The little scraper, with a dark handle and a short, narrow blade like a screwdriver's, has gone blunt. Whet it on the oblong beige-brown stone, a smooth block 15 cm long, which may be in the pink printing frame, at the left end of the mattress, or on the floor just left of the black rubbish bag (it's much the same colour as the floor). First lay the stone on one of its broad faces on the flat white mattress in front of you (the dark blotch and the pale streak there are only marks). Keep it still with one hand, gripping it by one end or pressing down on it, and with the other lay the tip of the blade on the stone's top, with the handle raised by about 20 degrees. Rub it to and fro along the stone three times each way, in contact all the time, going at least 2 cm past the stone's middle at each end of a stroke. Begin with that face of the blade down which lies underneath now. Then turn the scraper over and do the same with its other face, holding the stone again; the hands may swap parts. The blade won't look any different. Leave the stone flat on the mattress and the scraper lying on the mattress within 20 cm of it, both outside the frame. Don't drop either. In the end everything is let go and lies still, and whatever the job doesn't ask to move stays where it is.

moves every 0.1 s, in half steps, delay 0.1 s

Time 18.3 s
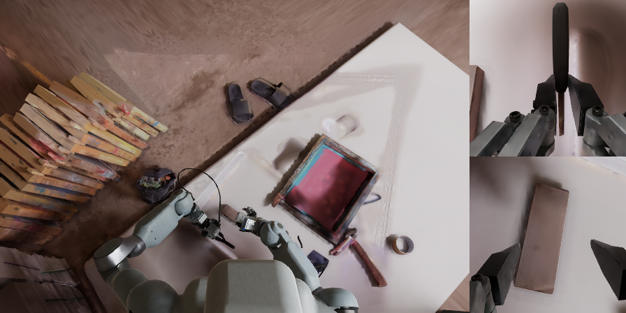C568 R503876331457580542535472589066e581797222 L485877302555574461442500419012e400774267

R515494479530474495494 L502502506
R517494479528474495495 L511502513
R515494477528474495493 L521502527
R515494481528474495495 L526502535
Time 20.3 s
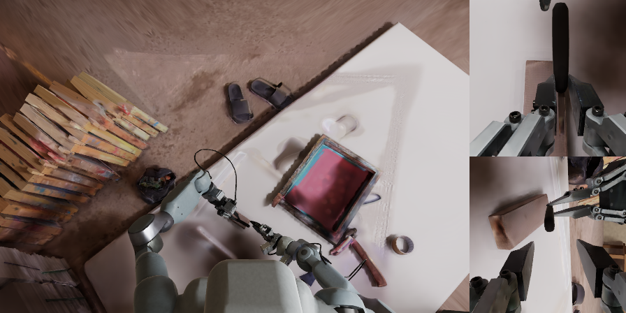C568 R516870319427541555473409533039e612782220 L502880326555573461442500418012e424776287

R510502494508490498500 L507502516
R508502496510490498500 L507502514
R508504494508492498500 L507500514
R506504496504496498500 L504500510
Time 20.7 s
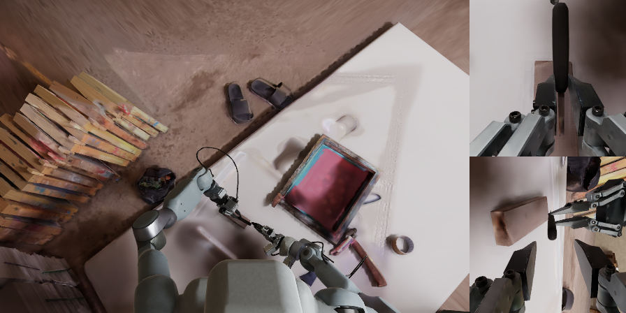C568 R518869318424539553470408525037e613781222 L504880328555574461442500419012e427774290

R504504498 L502500506
hold
hold
hold
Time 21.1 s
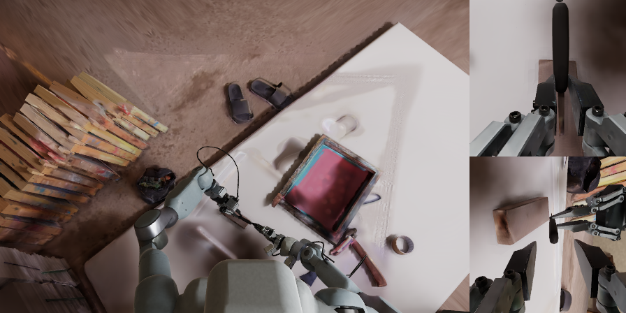C568 R518870318424538552470408524037e613781222 L504880329555574461442500418012e428774291

hold
hold
hold
hold
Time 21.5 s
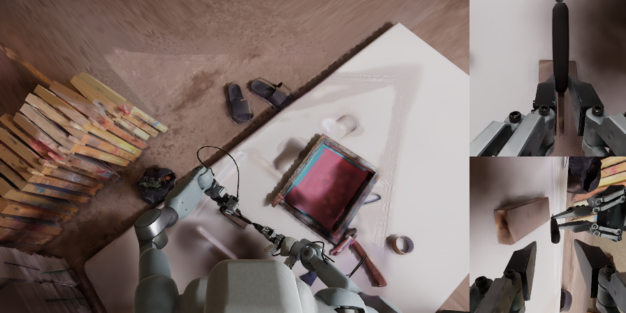C568 R518870318424539552469408524037e613781222 L504880329555574461442500419012e428774291

R496504504
R490508510 L500498500500498500490
R479512519
R471514523 L498500498500496500490
R469514524
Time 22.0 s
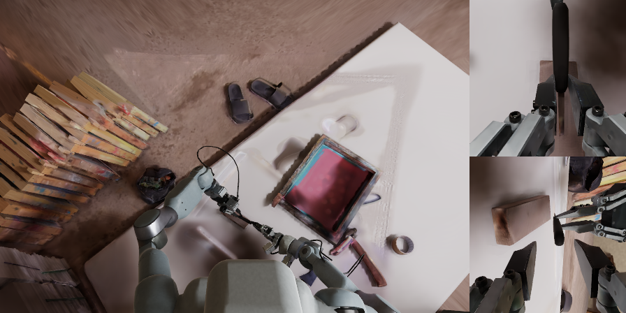C568 R516872320424539552469408523037e611783224 L504880330555574461442500418012e428774291

R473514519 L498502496
R477512513 L502500498498496500490
R486508507
R488506505 Le494490508
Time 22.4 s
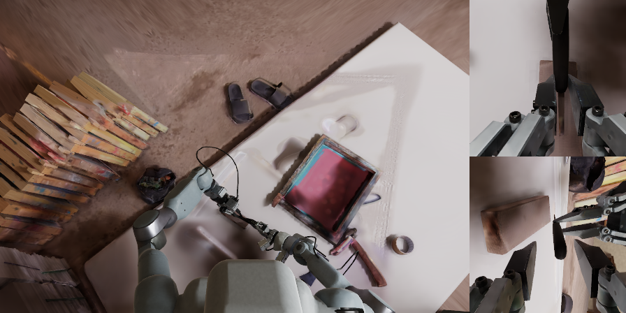C568 R512874324424538552469408523037e607786227 L504880329556574462444500417012e427774291

R488506505 Le494488510
R482506507 L494502502
R484506507 L500498504
R486506507
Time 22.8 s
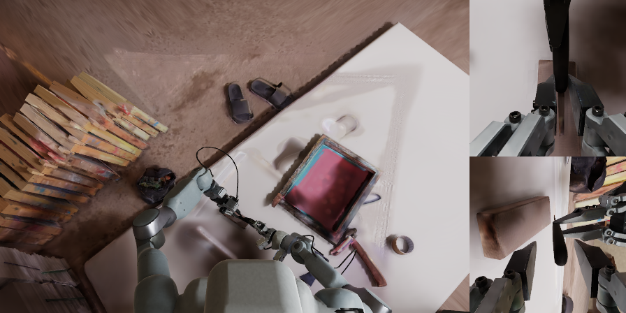C568 R509875325424539552469408523037e605788228 L504880329556574462444500417012e426773291

R488506507
R490504502
R494500500
R496500498500500500463
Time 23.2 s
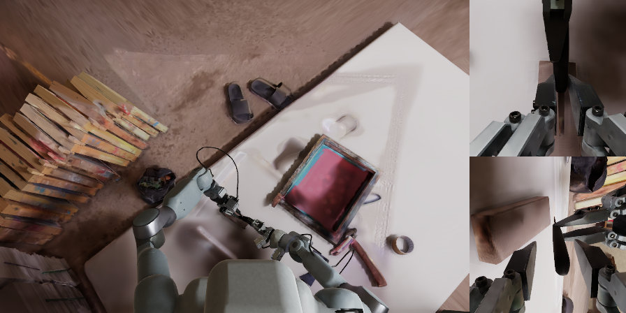C568 R508876326424539552469408523037e603789230 L504880329556573462444500417012e426773292

R498500498500500500463
R498500498500500500474
R498504498498500500491
R500502498498500500491
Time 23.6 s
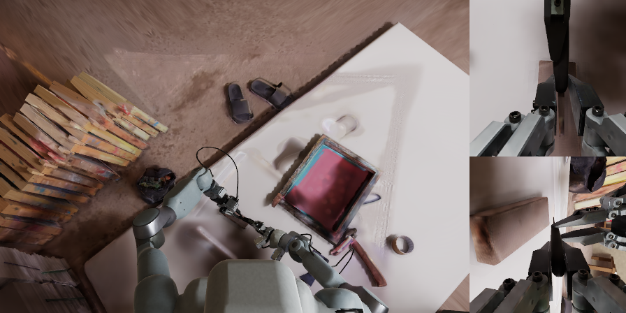C568 R508875327424538552469408523009e603789230 L504880329556573462444499417012e426773292

R500502498498500500491
hold
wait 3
L500500500500500500534
L500500500500500500534
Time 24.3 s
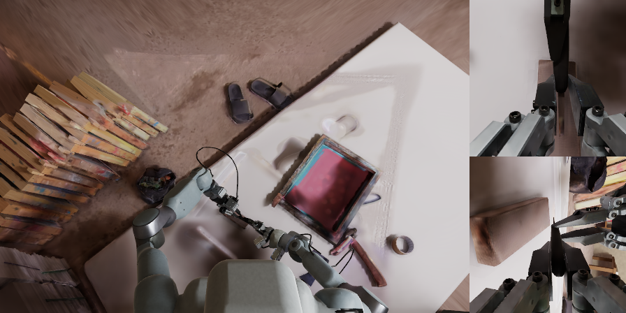C568 R507876326424539552469408524009e603789230 L504880329556574462444499417014e426773292

L500500500500500500528
R498496502 L500502498500500500510
R498496502
hold
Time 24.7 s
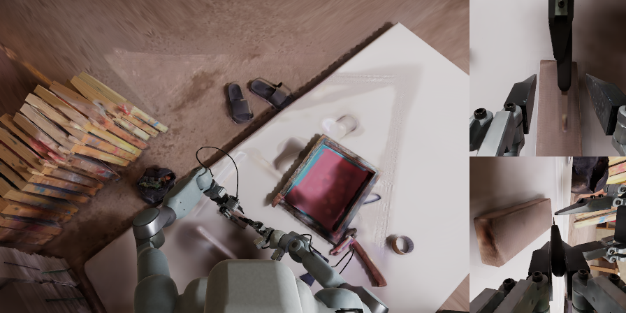C568 R508876326424539552469408524009e603789229 L504880329556574462445500417044e426772292

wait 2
L490502504504502508508
L481502511509502514508
L469498524517502521518
L462498532521504527514
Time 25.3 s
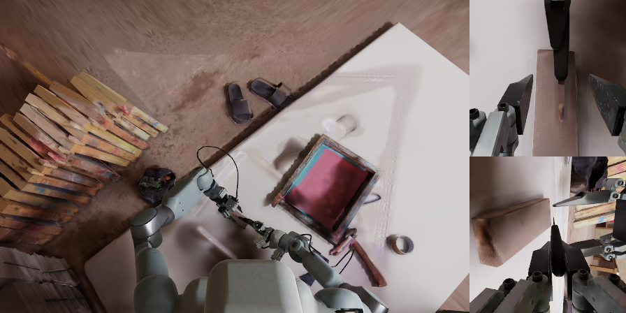C568 R508876326424539552469408524009e603789229 L500881331550579465444499417053e424771292

L461502530523504529517
L467508528523504529510
L465520522521504529510
L467528522521504529505
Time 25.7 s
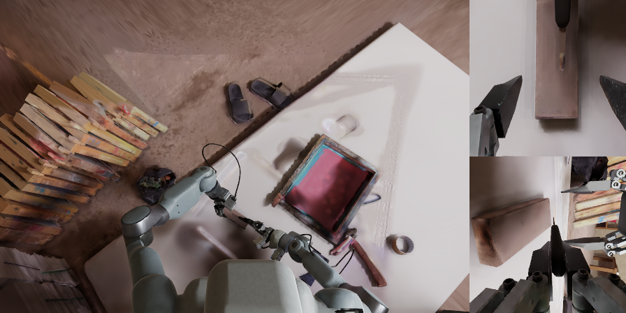C568 R508876326424539552469408524009e603789229 L491883338531593479443500418072e418767293

R498506500 L475538515515504521500
R496508502 L490540506509504512500
R494510502 L492532504506500508500
R492512502 L492530498
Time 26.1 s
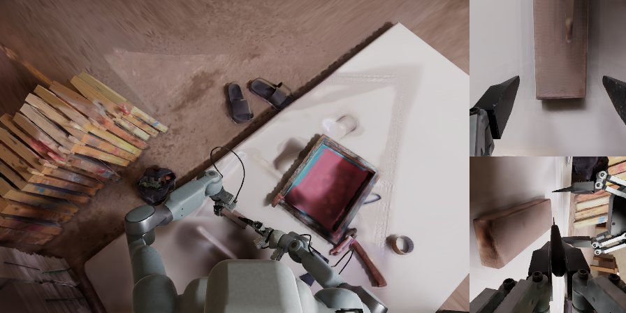C568 R507877326424539552469408524009e603789230 L487889341518598488442501419075e420767294

R490516502 L500528496
R490518502 L502526496
R496510502 L500516496
R498510502 L498506498
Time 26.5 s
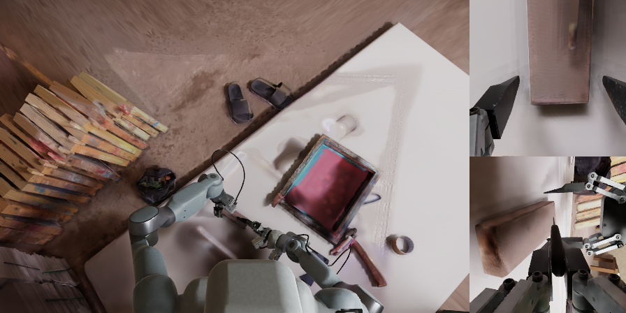C568 R505879326424539552470408524009e600791231 L486894341517598489442501418075e423769293

R498514502
R496514502
R498514500 L502500500500502500460
R500516502 L502500500500502500460
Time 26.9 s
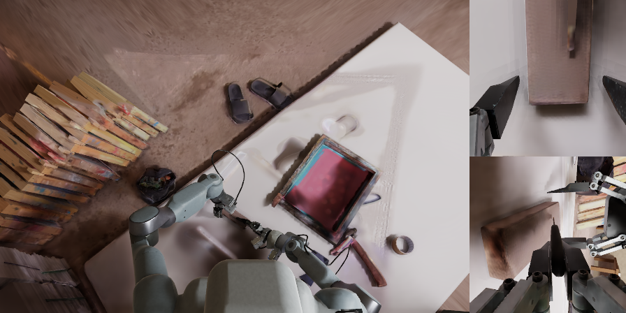C568 R505881327424539552470408524009e599791232 L486894341517598489442501418070e423769293

R500512500 L502502500500500500460
R502508500 L500502500498500500460
R504506498 L500502500500500500460
R502506498 L500502500500500500460
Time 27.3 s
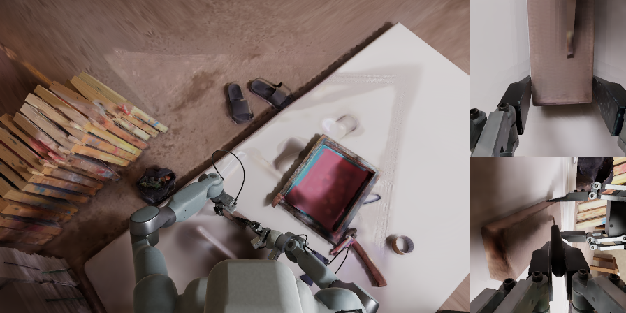C568 R505882327424538552470407523009e598792232 L486894341517598489442501419050e423769293

R502506498
R502506498
R502506498
R502506498
R502506498
R502506498
R515508487
R529508479
R550508464
R560506455
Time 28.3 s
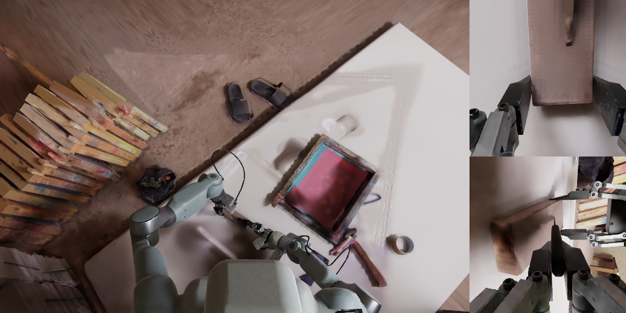C568 R508882325424538552470407523009e600791231 L486895341517598489442501419050e423769293

R558506455
R550506462
R546506466
R516506491
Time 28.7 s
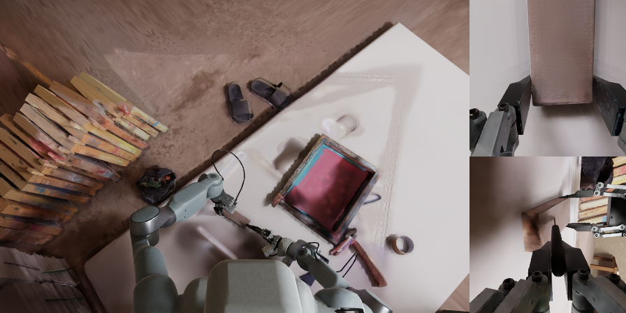C568 R517882318423538552470407523010e606787228 L486895341517598489442501419050e423769293

R483506513
R454506532
R444506539
R448506537
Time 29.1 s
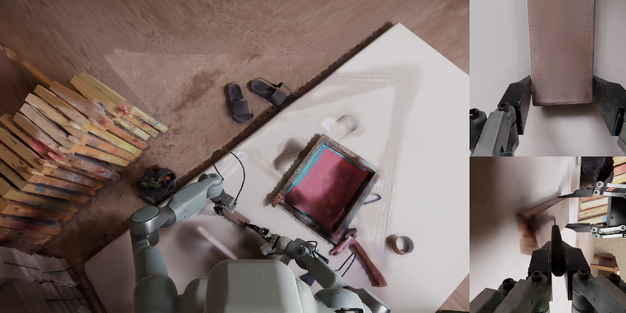C568 R513882321424538552470407523010e604788229 L486895341517598489442501419050e423769293

R457506530
R463506526
R494506502
R527506481
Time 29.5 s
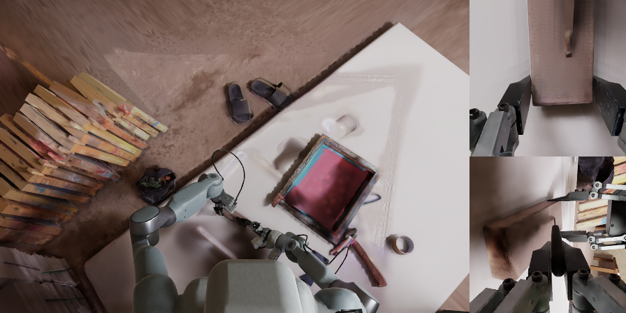C568 R505882327424538552470407523010e599791233 L486895341517598489442501419050e423769293

R554506461
R562506453
R558506455
R550506464
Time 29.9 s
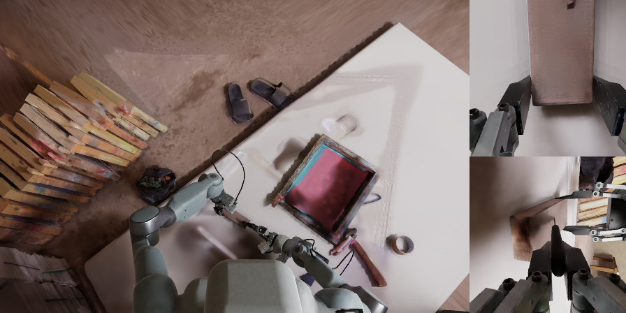C568 R513882321423538552470407523010e604789229 L486895341517598489442501419050e423769293

R546506468
R515506489
R483506513
R454506532
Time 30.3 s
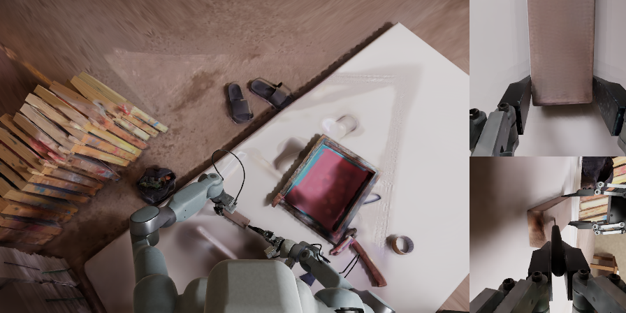C568 R518882317424538552470407523010e607787227 L486895341517598489442501419050e423769293

R444506539
R450506534
R457506530
R461506528
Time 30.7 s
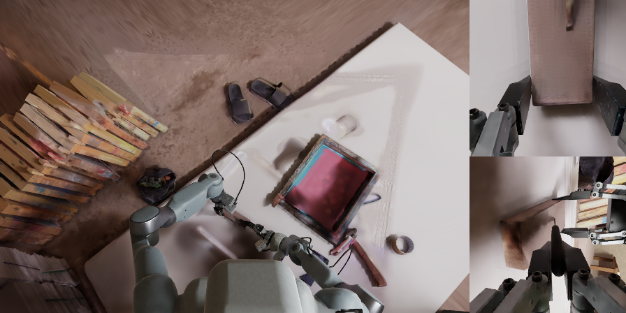C568 R508882325424538552470407523010e601790231 L486895341517598489442501419050e423769293

R494506502
R527506479
R554506459
R562506453
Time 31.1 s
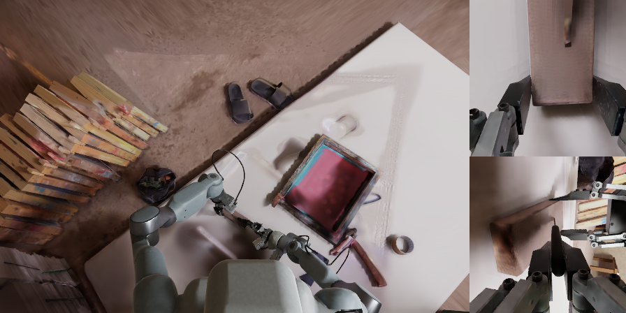C568 R508882325424538552470407523010e600790232 L486895341517598489442501419050e423769293

R558506457
R550506466
R546506468
R515506489
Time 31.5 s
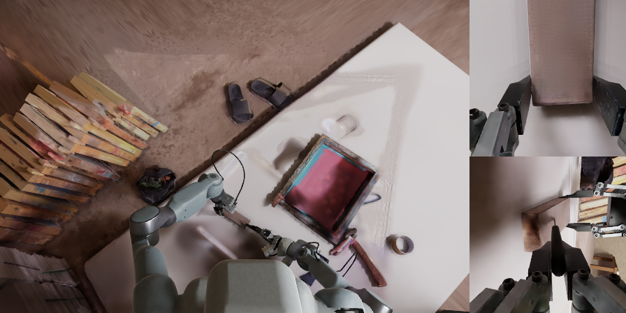C568 R517882318423538552470407523010e606787228 L486895341517598489442501419050e423769293

R483506513
R454506532
R444506539
R450506534
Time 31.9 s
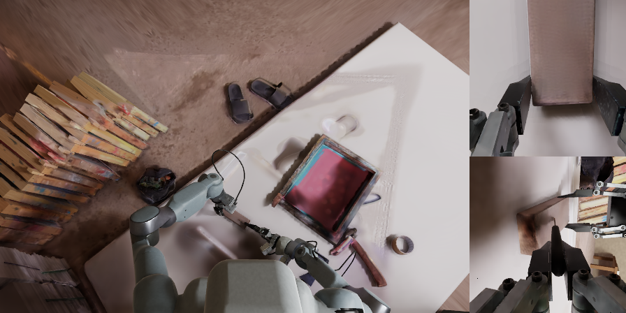C568 R513882321424538552470407523010e604788229 L486895341517598489442501419050e423769293

R457506530
R463506526
R477506515
R494498502
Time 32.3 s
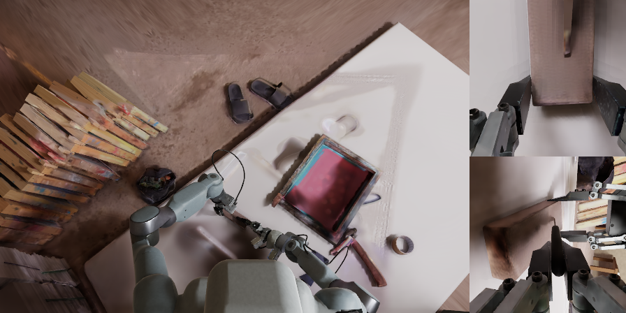C568 R504882327424538552470407523010e599791233 L486895341517598489442501419050e423769293

R502490498
R502480498
R502472500
R500476504467518526491
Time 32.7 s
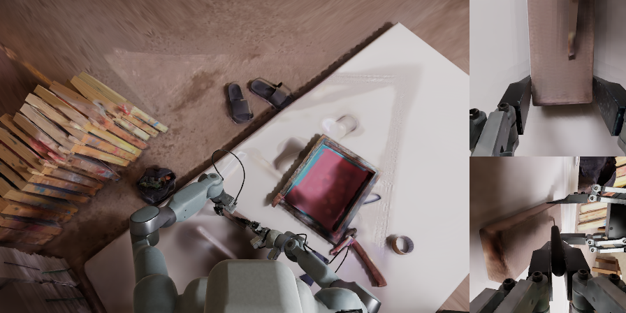C568 R504881327424540551468408524009e599791233 L486895341517598489442501419050e423769293

R498484506434536551491
R496490502423540560491
R500494502421540558491
R504494506421542556491
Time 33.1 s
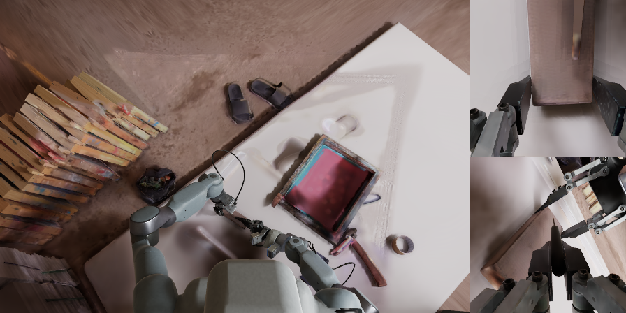C568 R504879327423538551508426567009e596792228 L486895341517598489442501419050e423769293

R502492506423542558491
R500492506423542558491
R504496508421542556491
R504496506421542556491
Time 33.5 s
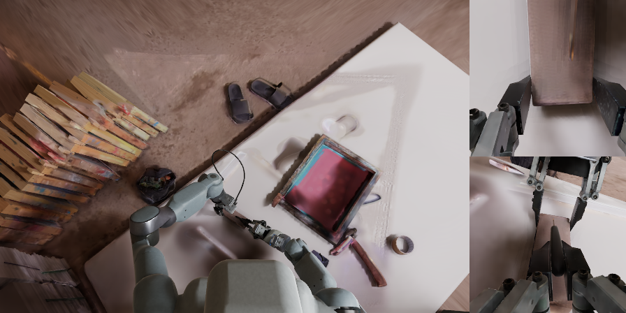C568 R504879327423537552551487585009e590795223 L486895341517598489442501419050e423769293

R502494506423542556491
R502494506423542558491
R504494508421544558491
R506498508421544556491e471506483
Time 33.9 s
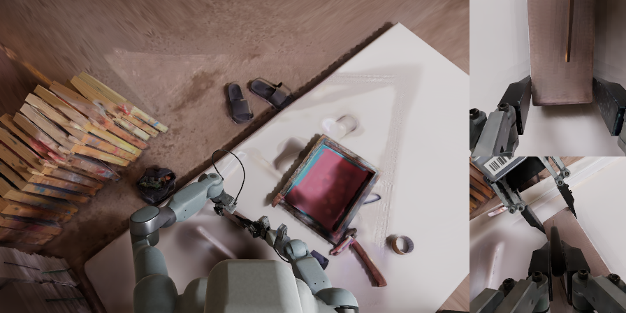C568 R504879327423536553563556554009e582797218 L486895341517598489442501419050e423769293

R506496506421542556491e473504485
R504496504421540556491
R504494508421542556491
R506504508456526532491e484502497
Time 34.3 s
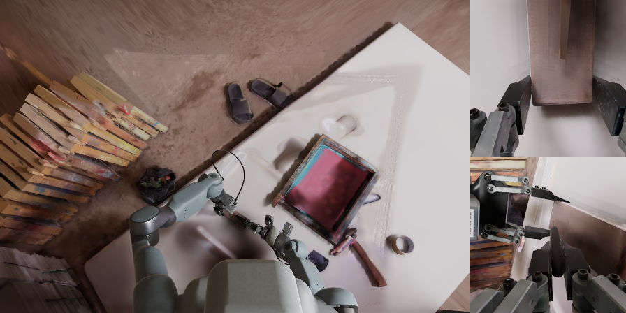C568 R504880327424537554538592491009e576798216 L486895341517598489442501419050e423769293

R508508508490510508491e523498513
R506518500
R498514500
R500512504e527498521
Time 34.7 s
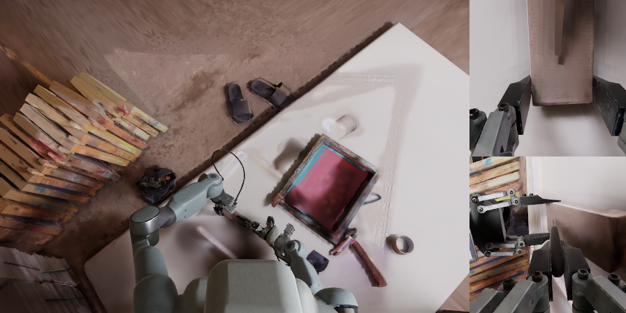C568 R505882327425536555529593478009e575798216 L486895341517598489442501419050e423769293

R500508504e535496520
R500510500
R498510500
R502510500
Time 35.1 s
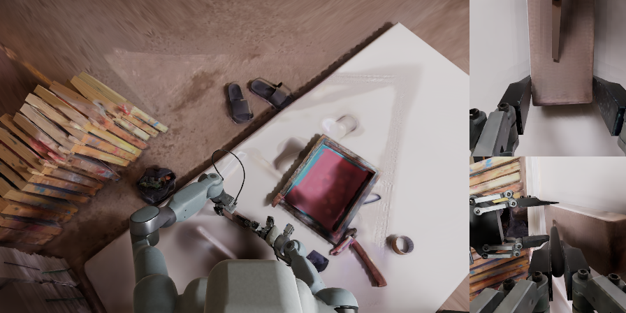C568 R505883328425536555528593478009e579798219 L486895341517598489442501419050e423769293

R504508500e516498509
R504508500e516498509
R504508498
R504508498
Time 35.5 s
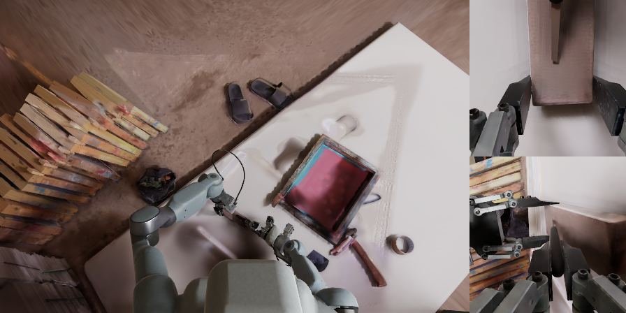C568 R504883328425535555528594478009e581797220 L486895341517598489442501419050e423769293

R504508498
R504508498
R504506498
R519508487
R537510474
R558512461
R566510455e561476481
